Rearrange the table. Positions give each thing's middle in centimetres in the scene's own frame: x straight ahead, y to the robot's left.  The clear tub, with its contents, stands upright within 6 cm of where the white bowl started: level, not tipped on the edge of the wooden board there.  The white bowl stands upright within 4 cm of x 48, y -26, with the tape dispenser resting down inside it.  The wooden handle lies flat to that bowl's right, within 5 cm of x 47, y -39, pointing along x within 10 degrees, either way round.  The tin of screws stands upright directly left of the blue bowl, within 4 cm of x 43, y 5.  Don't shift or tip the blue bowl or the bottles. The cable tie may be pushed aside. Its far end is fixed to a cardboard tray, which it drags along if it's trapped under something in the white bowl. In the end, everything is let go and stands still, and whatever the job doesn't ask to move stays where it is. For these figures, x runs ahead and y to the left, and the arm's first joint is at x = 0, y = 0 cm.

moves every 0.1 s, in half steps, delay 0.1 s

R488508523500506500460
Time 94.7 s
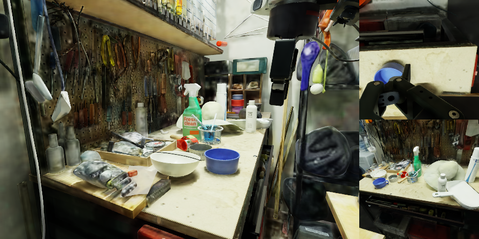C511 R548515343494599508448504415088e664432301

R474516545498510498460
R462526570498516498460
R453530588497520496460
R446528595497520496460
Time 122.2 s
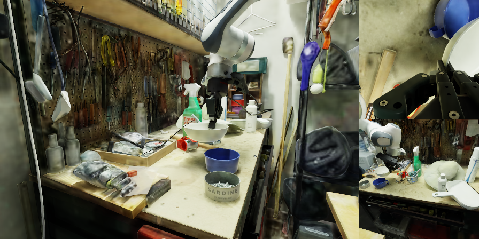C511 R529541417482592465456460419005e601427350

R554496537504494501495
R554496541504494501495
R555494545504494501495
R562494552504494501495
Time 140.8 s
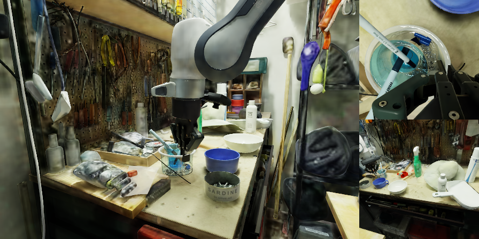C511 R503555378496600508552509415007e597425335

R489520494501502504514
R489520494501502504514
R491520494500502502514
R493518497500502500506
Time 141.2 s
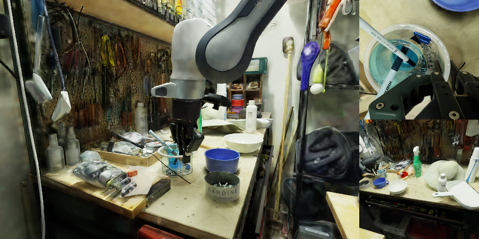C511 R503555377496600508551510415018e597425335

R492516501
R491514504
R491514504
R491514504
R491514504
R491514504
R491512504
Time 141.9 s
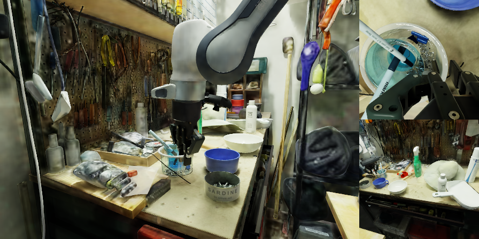C511 R503556376496600508551509415022e597425335

R492508503
R493502505
R495498505
R495496505
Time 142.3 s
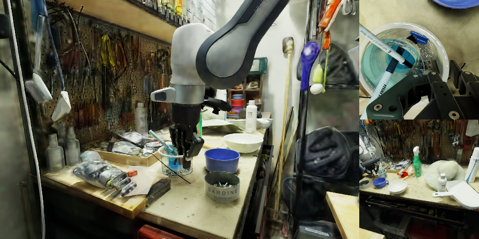C511 R502558376496600508551509414022e595425336

R495496505
R494496503
R494496503
R496496503
R497496505
R497496505
R497496505
R496496503
R496496503
R496496503
R496498503
R496498503
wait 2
R500472498
R503444495
R514410497498506500523
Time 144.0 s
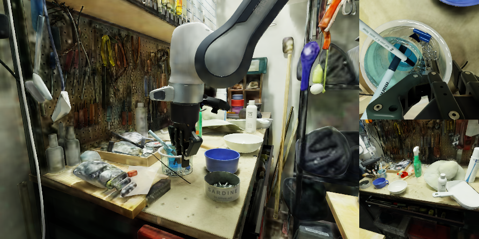C511 R501557377495599509551510414022e596425335

R526380497498510498523
R543386511496526501520
R553404525494540501511
R564432539492550499500
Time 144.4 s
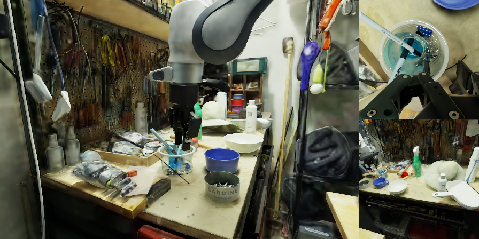C511 R502543379495599511545512411043e602423332

R570452548490554500500
R567466557488554500500
R562472560488556500500
R553476557488556500500
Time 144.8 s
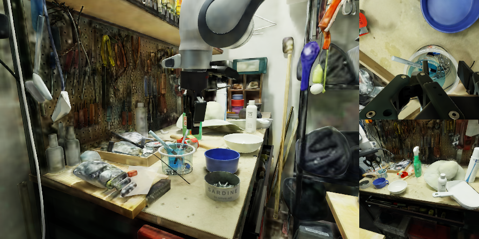C511 R510537390497599510520511403044e607421331

R544480553488556502500
R538486554488556502500
R535490557488556502500
R532496563488556502500
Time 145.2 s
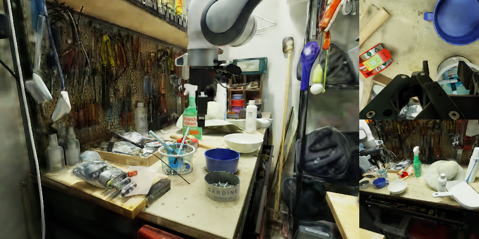C511 R517534401499600509491509401044e608421333

R529502568486556501500
R526506566486556501500
R524510563486556501500
R518514556486556503500
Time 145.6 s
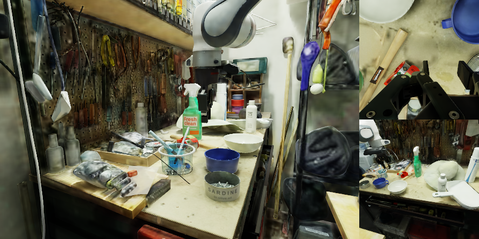C511 R523534413500600508464507407044e607422337

R517518548486556503500
R519532547486548503500
R518540543488538502500
R515542540488530502500
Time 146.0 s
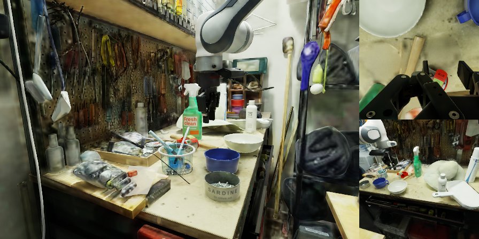C511 R527537423501600505441505420044e604424342

R510538535491524504500
R503530526491518504500
R499526518493516505500
R496522513493514505500
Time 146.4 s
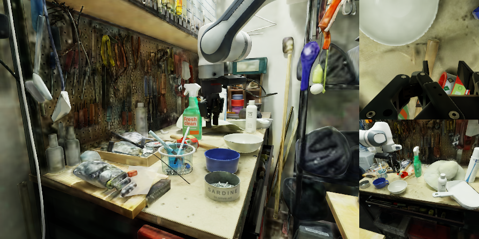C511 R530543429503600503432504427044e600426346

R496520509493512505500
R495520507493512507500
R495518505495510507500
R497518505495510507500
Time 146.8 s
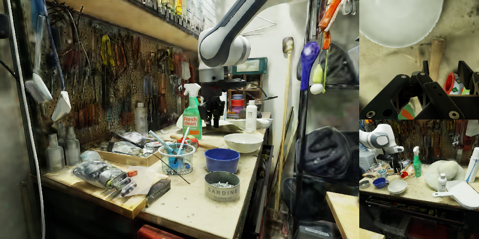C511 R531546432503600502428504430044e599428348

R496518503495510505500
R496514501495508505500
R494508499495506505500
R493504497495504507500
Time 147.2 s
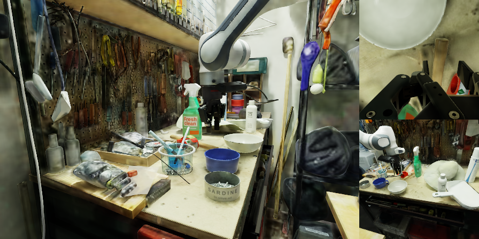C511 R532548433503600502426504433044e598428349

R493500495495504507500
R493500495495504507500
R493500493493504505500
R493500493493502505500
R493500493493502505500
R495502493493502505500
R495502493493502505500
R495502493493502505500
R495500493495502505500
R495500493495502505500
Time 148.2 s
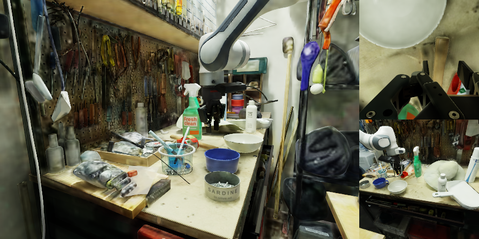C511 R531549433502600502425503434044e597429350

R497500492495500505500
R497500492495500505500
R497500492494500503500
R497500492
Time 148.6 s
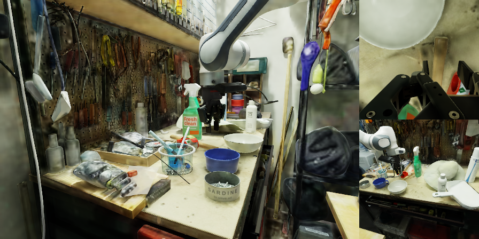C511 R531549433502600502425502434044e597429350

R497500492
R497500492
R497500492
R497500494
R499500494
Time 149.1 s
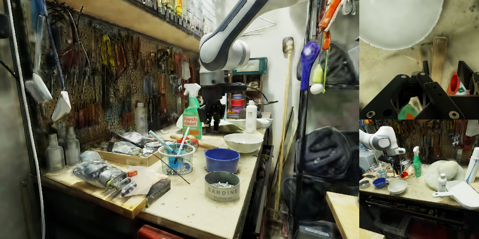C511 R531549433501600501424501435044e598429350

R499500496
R499498496
R499498496
R501498496
R501500496
R501500496
R500520498
R496538501498502500500
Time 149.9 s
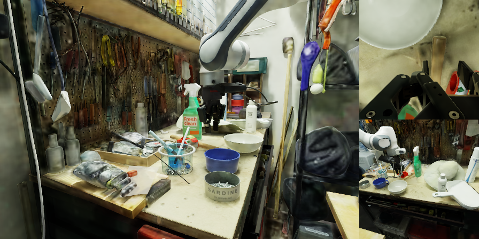C511 R531549433500600500424501435044e597429351

R494556503
R491568506
R491568506
R493564505
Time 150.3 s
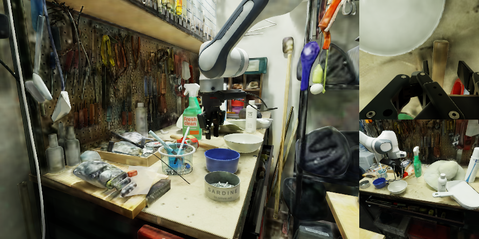C511 R531556433501600499424500435044e595431353

R494552503
R494538503
R494530503
R494526503
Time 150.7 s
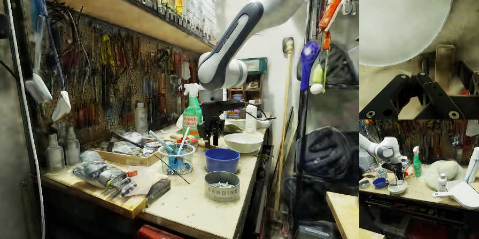C511 R530564433501600499424500435044e592434356

R496516501503500504460
R496510501503500504460
R496504501503500504460
R500504500502500502468
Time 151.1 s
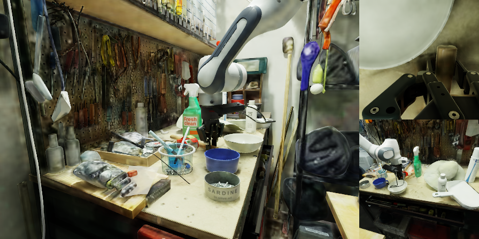C511 R530567433501600499424500436028e591435357

R502504500502500502476
R502504500502500502477
R502504500502500502477
R502504500
R502504500
R502504500
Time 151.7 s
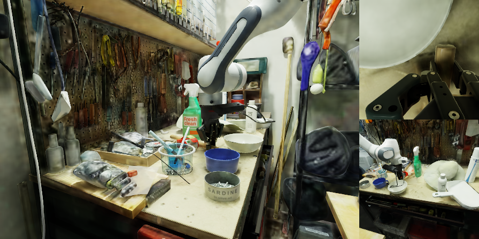C511 R530567434501600499424500436024e591435357

R502504498
R502488498
R502470498
R500440498
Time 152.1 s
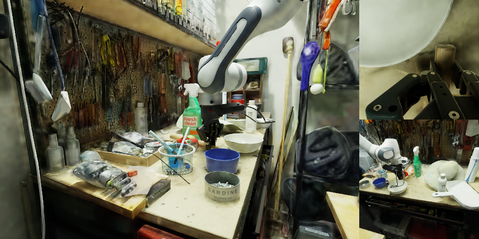C511 R529566434500600500424500436024e591435357

R500408498
R499392496
R503390493
R506416491
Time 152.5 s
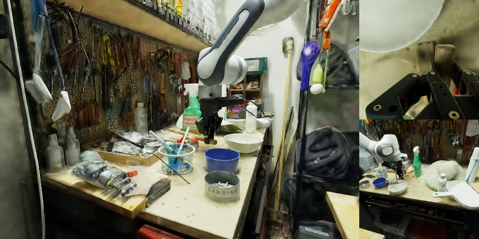C511 R528558435498600501424500436024e593433355

R508446490
R510470490497500494490
R510484490497500494490
R511486492497500494490
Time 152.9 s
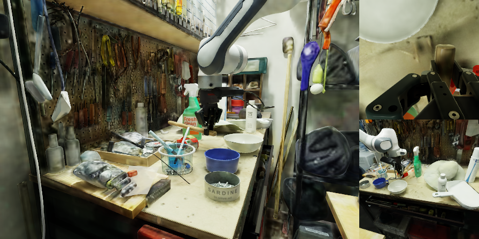C511 R528551435498600501424499436024e596430352

R511486492497500494490
R511486492497500494490
R509484492497500494490
R509484492497500494490
R509484492497500494490
R509484492497500494490
R509484494
R508484497
R504486499
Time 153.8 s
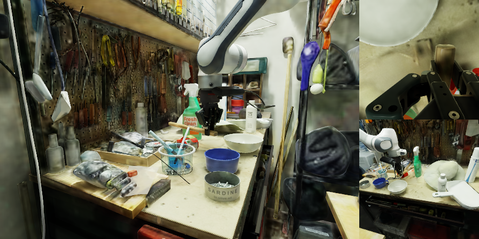C511 R528551434499600500424499436024e596430352

R504488499
R506490499
R506490499
R506490499
R506490499
R506490499
R504490499
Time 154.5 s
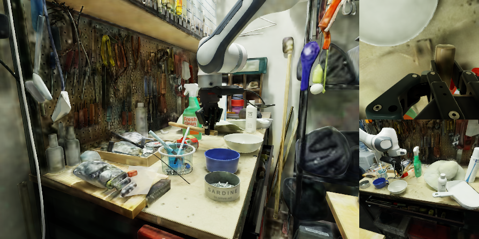C511 R528551434499600499424499436024e596430352

R504492499
R502496502
hold
hold
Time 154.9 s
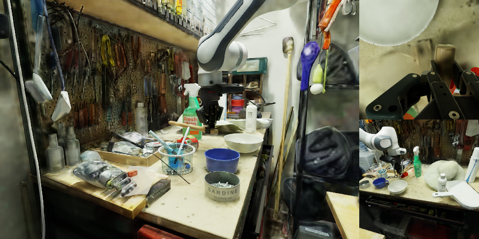C511 R529549434500600499424499435024e596430352

hold
hold
R525500489502494500490
R551496477500486500490
R575494464500480500490
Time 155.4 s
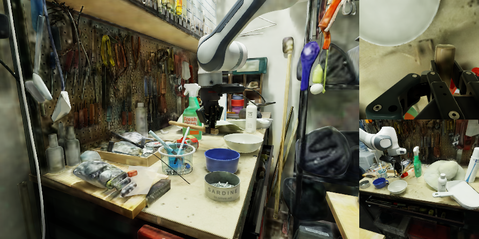C511 R530549434501600500424500435024e597429351

R593490455500474502490
R601488451501472504490
R580488459503478504490
R578490459505476505490
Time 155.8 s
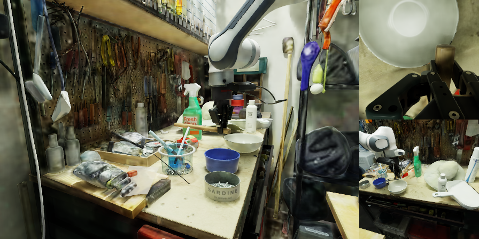C511 R541548429503600498431500428024e603426347

R578492459505474505490
R585494456503472508490
R571494465503478508490
R577494474505476507490
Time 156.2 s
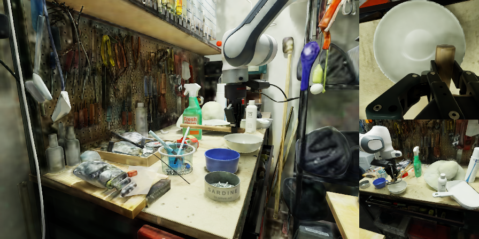C511 R553547424503600497439500421023e610422341

R582494481505472507490
R593496487505468507490
R574498491505474507490
R569500512505484507490
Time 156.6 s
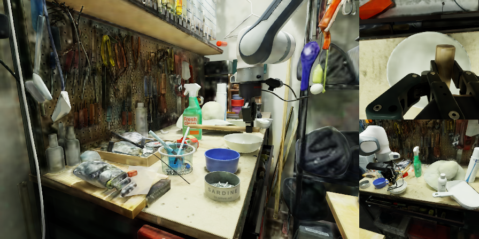C511 R565546422503600497449499414023e617420336

R565502531507490505490
R570506550507492505490
R555506543505494505490
R549510554505494505490
